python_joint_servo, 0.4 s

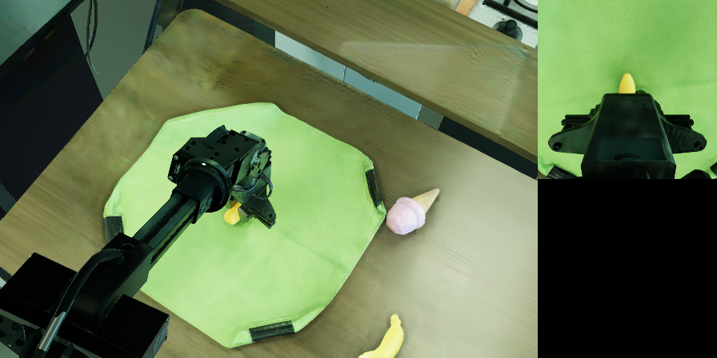R joints 9 23 13 2 51 17, 347 57 21, 5 4 -100, -17 -98 -5, 17. Camera 105 -140 756, 36 23 -91, 55 -84 0
arm.servo_j([0.152, 0.404, 0.225, 0.043, 0.896, 0.295])
arm.gripper.move(0.017)

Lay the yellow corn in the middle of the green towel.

arm.servo_j([0.151, 0.402, 0.227, 0.045, 0.899, 0.294])
arm.gripper.move(0.046)
